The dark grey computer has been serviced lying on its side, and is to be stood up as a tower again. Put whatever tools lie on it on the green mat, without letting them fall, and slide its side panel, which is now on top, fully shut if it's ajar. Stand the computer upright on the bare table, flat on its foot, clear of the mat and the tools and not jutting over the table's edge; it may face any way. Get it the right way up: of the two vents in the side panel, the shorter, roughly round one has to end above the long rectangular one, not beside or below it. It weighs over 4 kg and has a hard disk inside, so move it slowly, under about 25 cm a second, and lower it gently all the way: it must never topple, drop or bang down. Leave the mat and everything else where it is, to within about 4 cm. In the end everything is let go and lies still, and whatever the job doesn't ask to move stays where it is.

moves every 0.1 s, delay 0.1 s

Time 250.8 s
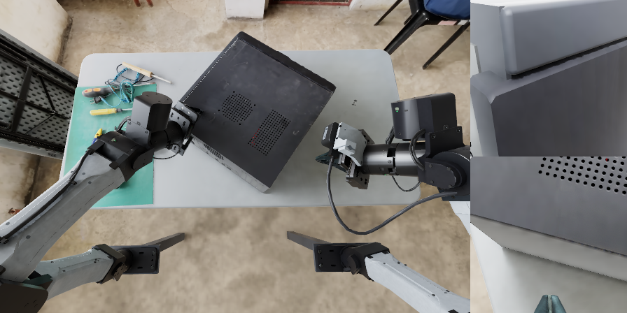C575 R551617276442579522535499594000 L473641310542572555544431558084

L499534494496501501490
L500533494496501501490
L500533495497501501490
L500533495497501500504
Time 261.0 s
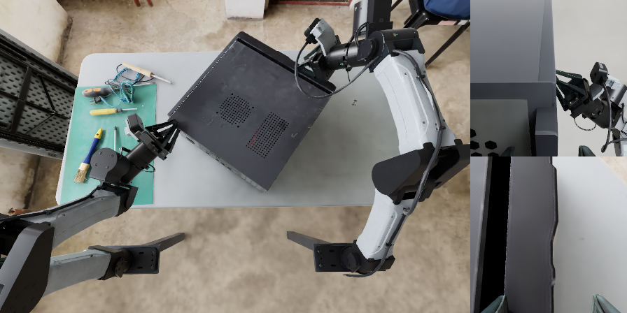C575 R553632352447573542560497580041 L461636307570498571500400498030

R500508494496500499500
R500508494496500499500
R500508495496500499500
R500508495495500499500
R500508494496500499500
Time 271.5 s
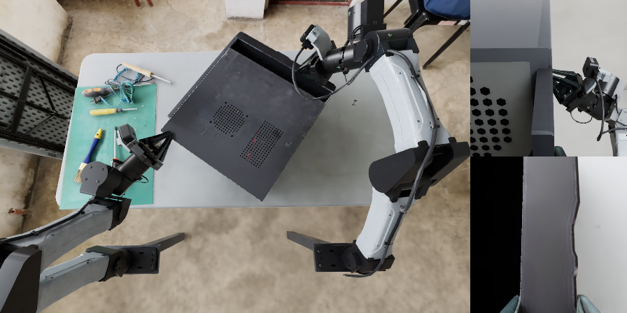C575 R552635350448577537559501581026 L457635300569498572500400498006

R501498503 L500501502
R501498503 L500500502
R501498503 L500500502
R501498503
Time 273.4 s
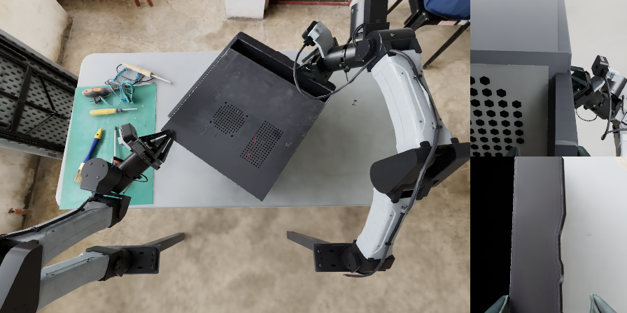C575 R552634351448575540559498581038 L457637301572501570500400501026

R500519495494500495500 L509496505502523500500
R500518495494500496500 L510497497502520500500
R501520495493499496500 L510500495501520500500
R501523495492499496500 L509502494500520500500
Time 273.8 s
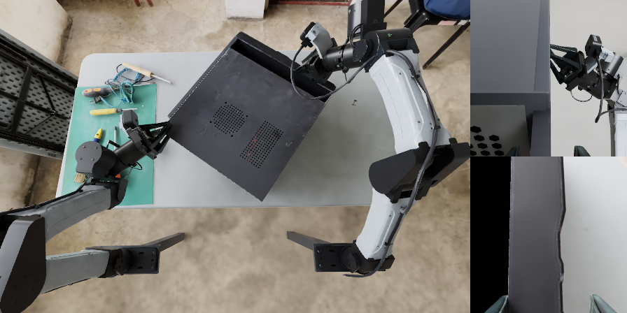C575 R552634351451577541560496580038 L457635305581498558499400498026

R500525495492499496500 L507501498500518500500
R499526495492499497500 L506501499500519500500
R499526495492499498500 L507502498499521500500
R499526496492499498500 L506504497498518500500
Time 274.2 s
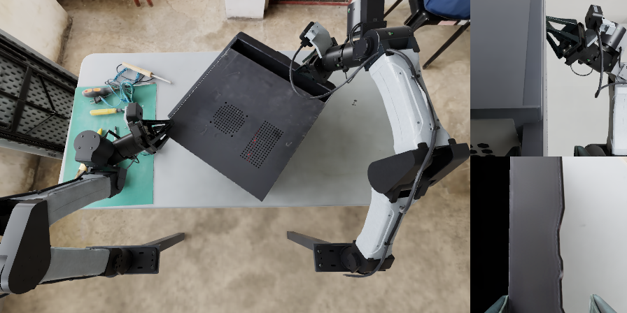C575 R552634351453578541560495579038 L459634307590497544498400496026

R499526495492498499500 L504505495497513500500
R499526496492498499500 L503505494496508500500
R499524495493498499500 L502505496496505500500
R499516495495499500500 L502506496496504500500
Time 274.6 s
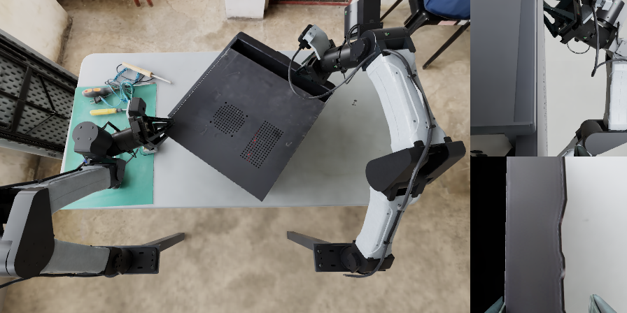C575 R552638351454580538560497580038 L460634307594497534498400496026

R499505496 L502506497496503500500
R498499496 L502505498497502500500
R498498497 L501503499
R498497497
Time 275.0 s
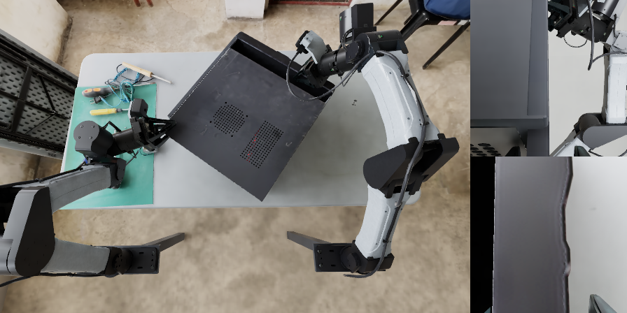C575 R552641351455582535560499580038 L460635306595498532498400498026

R498495498
R498494498
R498492500
R498490501
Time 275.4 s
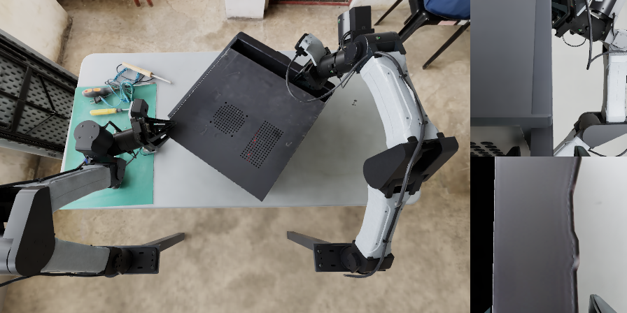C575 R552643350455583534560500580038 L460635306595498532498400499026

R498490501
R498491501
R499491501
R500492501502500500462 L500500500500500500474
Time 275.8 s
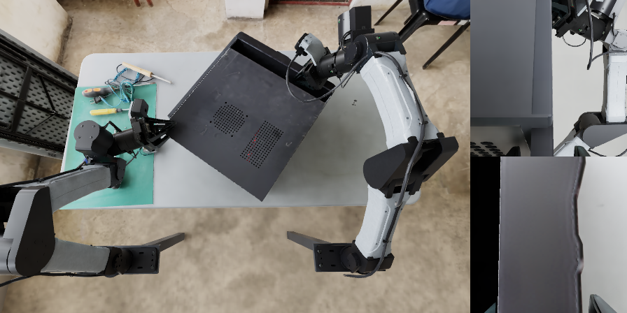C575 R552643350454582533560501580038 L460635306595498532498400499026

R500493501502500500462 L500500500500500500474
R500495502501501501475 L500500500500500500490
R500495502501501501475 L500499500499500499495
R500495502501501501475 L500500500499500499494
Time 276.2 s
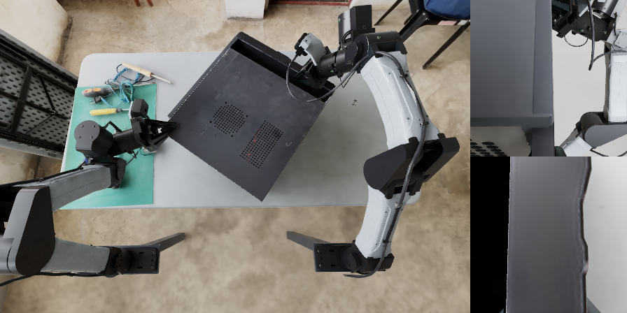C575 R552642350454582534558500581026 L460635306595498532498400498006

R500495502 L500499500499500499494
R500495502
R500495502
R500495502
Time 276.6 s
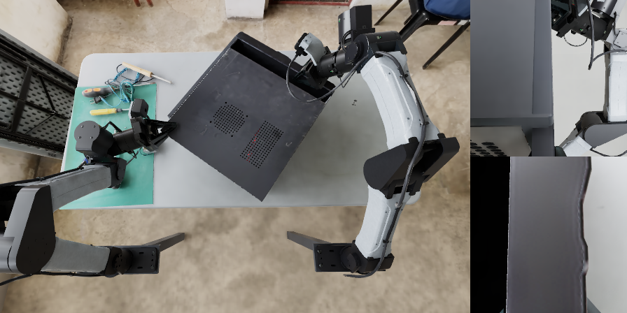C575 R552642350454582534558500581026 L460635306595497532498400497006

R500495502
R500495502
R500495502
R500495502
R500495502
R500496502
R500496502
R500496502
R500496502
R500496502
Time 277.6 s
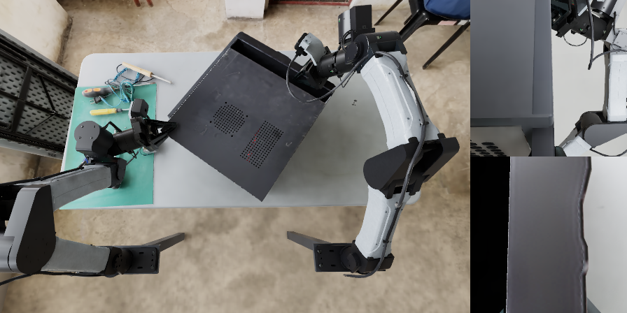C575 R552642350454582533558500581026 L460635306595497531498400497006

R500495501 L500499500
R501494501 L501497499499500501495
R501493500 L502496499
R502492500 L502495498
R502491500 L502493498500500502495
R503490499 L502492497
R504488498502501502490 L504489497501500503494
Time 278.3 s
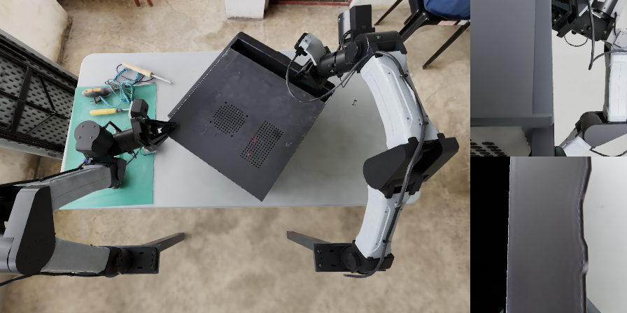C575 R552642350454582533558500581026 L460635306595498532499400498006

R505486498502501503490 L505487496502500503494
R506485497502501503490 L506484495503500504494
R507484496502501503490 L507481495505501504494
R508483495503501504490 L509478493506502504494
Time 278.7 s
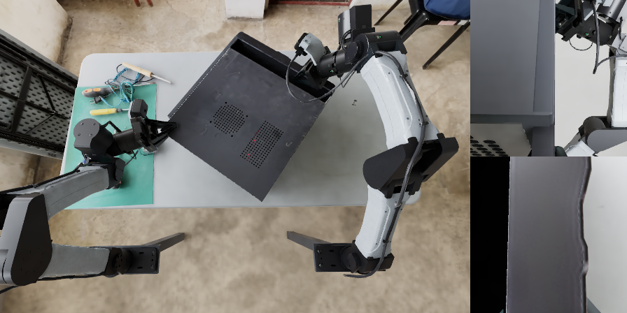C575 R552642350454582533558500581026 L460635306594501534501400500007

R509482494503501504490 L510474493507502504494
R511481493503501505490 L512471492507503504494
R512479492503500505490 L513468491508503504493
R512478491504500505490 L513466491510504504493
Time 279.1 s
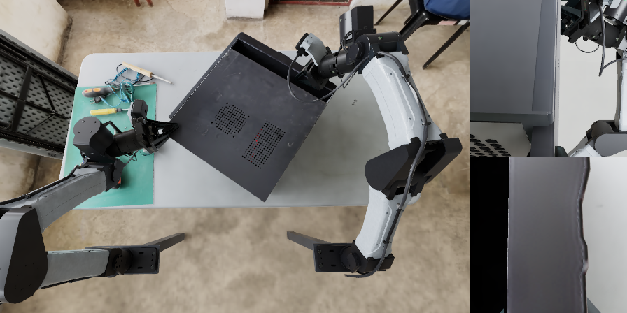C575 R553642349454582534559500581026 L461634305593505535505400501008

R512477491504500505490 L513464491511504505493
R512476490505501506490 L514461490513504505493
R512474491505500506490 L515458490515504506492
R512473492506500507490 L516455489517505506492
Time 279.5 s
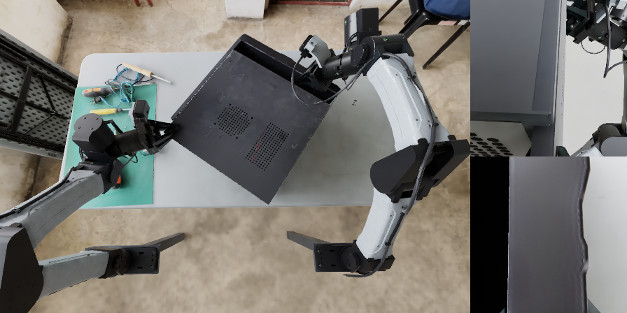C575 R555642347453582533559501581026 L464633303593510535509400503009

R512471493507500507490 L516452490518505506492
R511470494508500507490 L516450489520505506491
R509469495509500507490 L515450489522505505491
R507469497509500507490 L513449490523505505490
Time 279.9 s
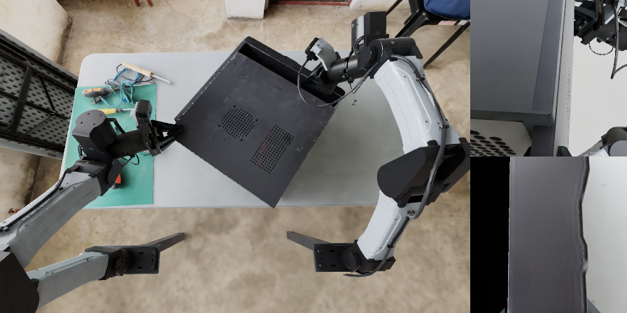C575 R558642345452582532559503581026 L467631301593516534515401506011

R505469500510500506490 L511451493524505503490
R504468501510500506490 L511449494524506503490
R505467501511500507490 L512448493525506502490
R506466501511500507490 L513446492526506503490
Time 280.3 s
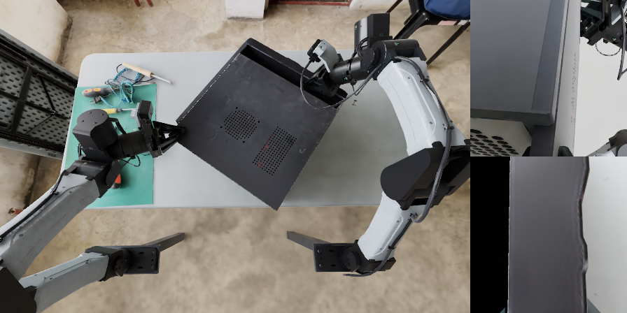C575 R559642343452582532559504580026 L468630300592520534519402507012

R506466501511500507490 L514444491526506503490
R504466502511499507490 L512444493527507502490
R503466503512500507490 L510445494527507501490
R502466504512500507490 L509446495527507500490
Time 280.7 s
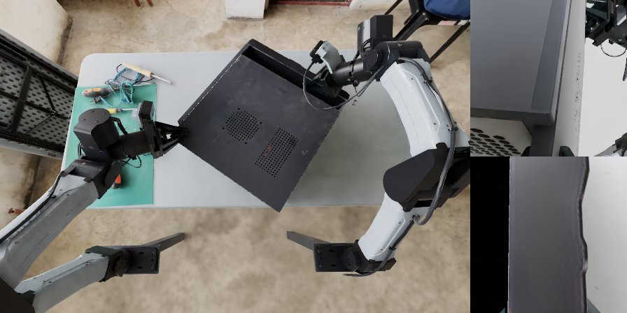C575 R560642342451581531559505580026 L469630299591523534522403508013

R501466505512500507490 L509446495527507499490
R501466505511499507490 L509446495527507499490
R501466505511499507490 L509446495527507499490
R500466506511499506490 L508447496526507499490
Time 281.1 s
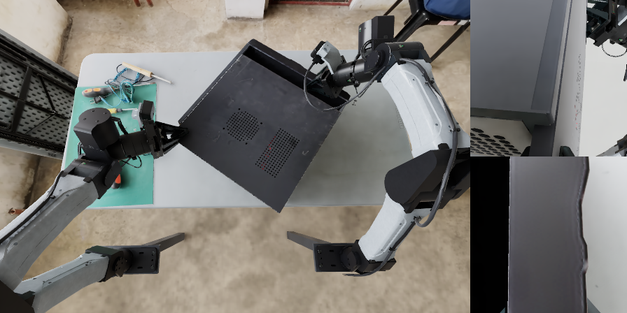C575 R561642342451581532560505580026 L470629299591524534522403508013

R499467506511499506490 L506450497526507498490
R497468508511499505490 L504454498526507498490
R496469510512499504490 L503458498525506497490
R495470511512499503490 L503462500525506497490
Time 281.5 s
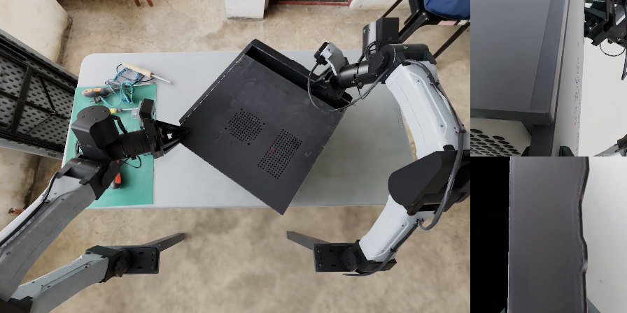C575 R562641340449580531560507580026 L471626298591525534524403507012

R496471511512499503490 L503465501524506497490
R497473511511500502490 L503469502522506498490
R498478510509500501490 L503474502520505498490
R498484508507500501490 L503478501517505497490
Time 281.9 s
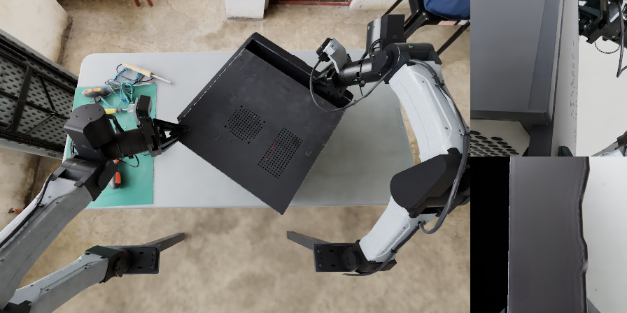C575 R562637341447577535559504580026 L471622298591522534524403499011

R498492507505500500490 L503483500514504497490
R498496506 L503487500510503498490
R498498506 L502490501508501498490
R498498506 L502491502508501498490
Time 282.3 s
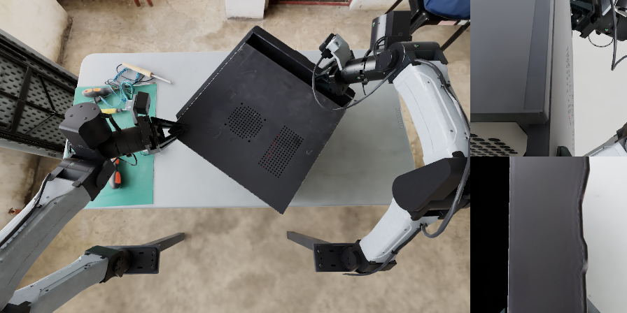C575 R562635342446576537559503580026 L471619298592519533523403492011

R498498506 L502491502508501498490
R498498506 L502491502507501498490
R498498506 L502491502507501498490
R498498506 L502491502507501498490
R498498506 L502491502507501498490
R499498506 L502490502507501498490
R499498506 L502490502507501498490
R499498506 L502490502507501498490
R500498506503501500490 L502488505509502499490
R503498506503502500490 L502486508510502499490
R505497505503504500490 L503483511512503500490
R506497505504505501490 L504481515513504501490
R509497504504507501490 L505478519515505501490
